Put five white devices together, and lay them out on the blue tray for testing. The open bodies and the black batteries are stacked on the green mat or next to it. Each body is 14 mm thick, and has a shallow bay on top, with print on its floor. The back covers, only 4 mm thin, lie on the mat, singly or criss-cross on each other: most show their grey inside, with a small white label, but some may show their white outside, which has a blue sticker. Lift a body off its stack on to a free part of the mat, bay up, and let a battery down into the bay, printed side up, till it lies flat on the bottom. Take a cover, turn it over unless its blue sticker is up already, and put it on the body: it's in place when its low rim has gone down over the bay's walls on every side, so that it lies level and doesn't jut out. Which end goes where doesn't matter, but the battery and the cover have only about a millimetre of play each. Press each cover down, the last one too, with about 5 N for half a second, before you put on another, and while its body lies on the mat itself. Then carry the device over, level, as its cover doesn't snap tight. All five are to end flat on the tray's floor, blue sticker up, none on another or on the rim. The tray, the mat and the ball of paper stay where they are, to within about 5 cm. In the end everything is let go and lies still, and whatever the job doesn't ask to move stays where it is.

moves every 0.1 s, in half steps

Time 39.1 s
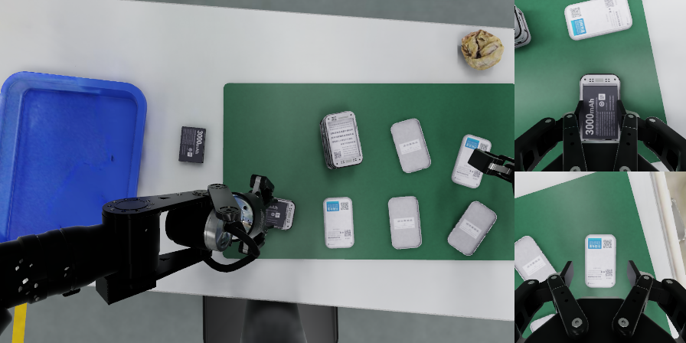C589 R606658258509593535405498531074e613561191 L505669232535593493520500598047e440567229

L502502500
L502502500500500500490
L502502500e498510492
L504502500500500500504e498510492
hold
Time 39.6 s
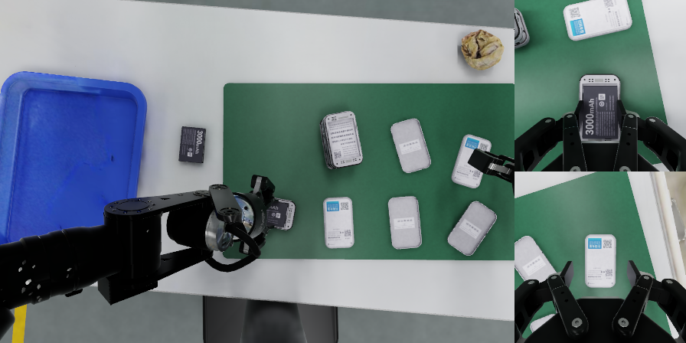C589 R606658258509593535405498531074e613561191 L506669231536593493520500598047e440567229

hold
L500502502500500502490
hold
L498500502500500502504
hold
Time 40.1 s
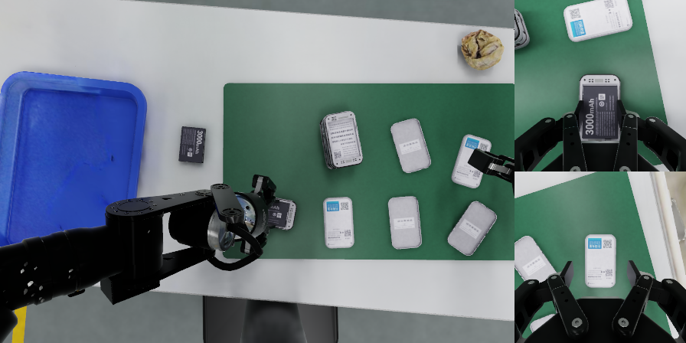C589 R606658258509593535405498531074e613561191 L506669231535593493520500598047e440568228

hold
L498500500502500500490
hold
L498500500502500500514
L498500500500500500510
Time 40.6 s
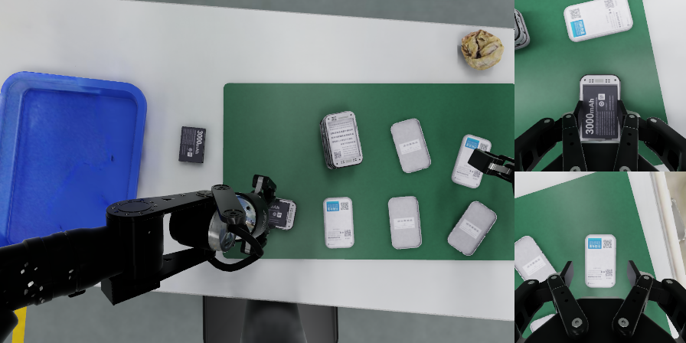C589 R606658258509593535405498531074e613561191 L506669232535593493520500598049e440568228

L498500500500500500507
hold
hold
hold
L500496502
L502492502
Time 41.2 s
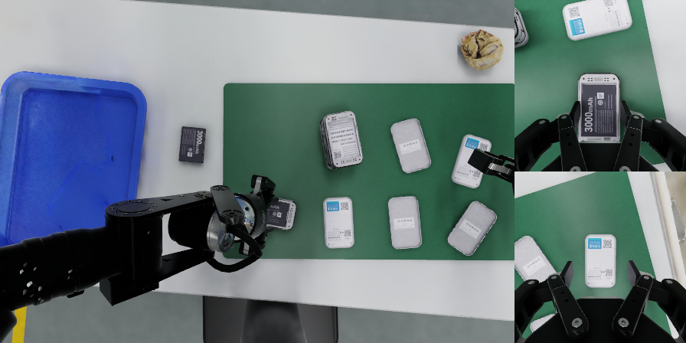C589 R606658258509593535405498531074e613561191 L506669231535593493520500598057e440568228

L500484502
L500474502
L476464503
L452456504
L428450503
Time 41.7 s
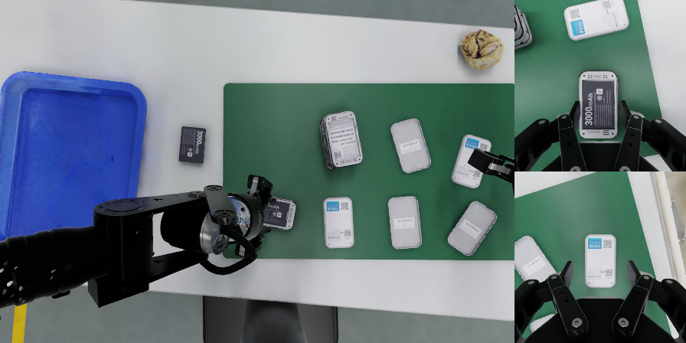C589 R606658258509593535405498531074e613561191 L503666231535593493520500598057e436565229

L412448504
L428458503
L426460501
L430462501
L432464501
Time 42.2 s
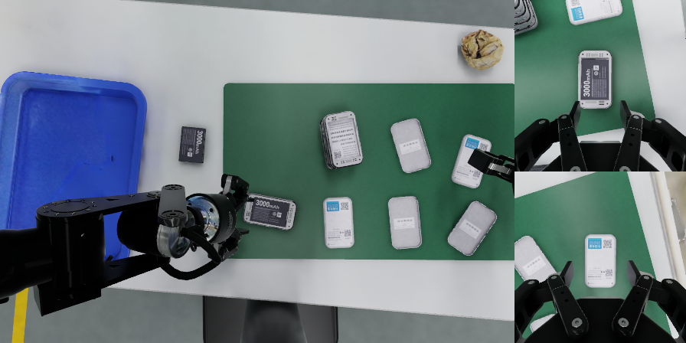C589 R606658258509593535405498531074e613561191 L493660232535593493520500598057e426559230

L446472500
L452474500
L458478498e470464501
L462480500e476466501
L466484500
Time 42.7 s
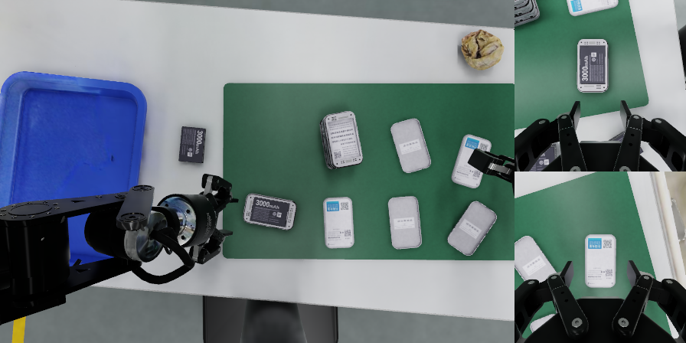C589 R606658258509593535405498531074e613561191 L486656232535593493520500598057e420554229

L470486501
L472486501
L474488501
L476488501
L480490501
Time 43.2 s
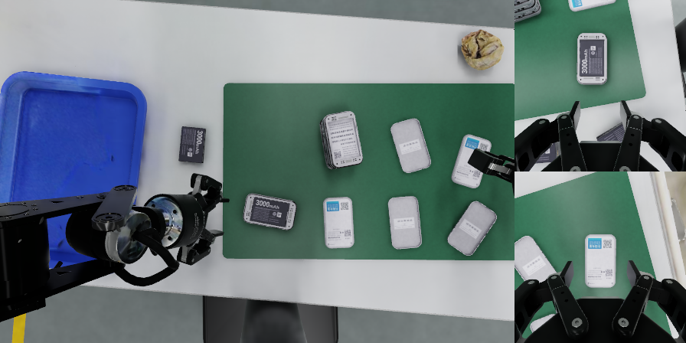C589 R606658258509593535405498531074e613561191 L483654232535593493520500598057e418551229

L486494499
L490496498
L494498498
hold
hold
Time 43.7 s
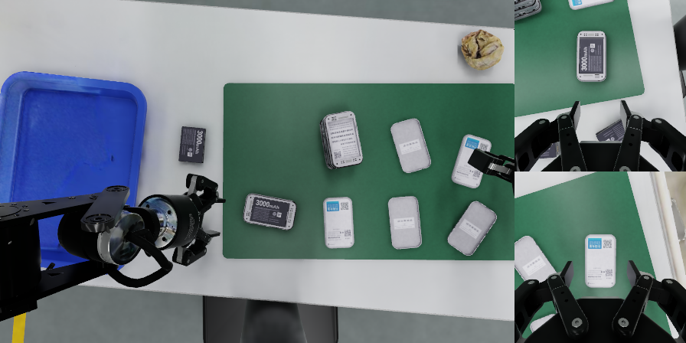C589 R606658258509593535405498531074e613561191 L481654232535593493520500598057e417550229

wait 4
R500512500
R500524500
R500536500
R500534500
R500540500
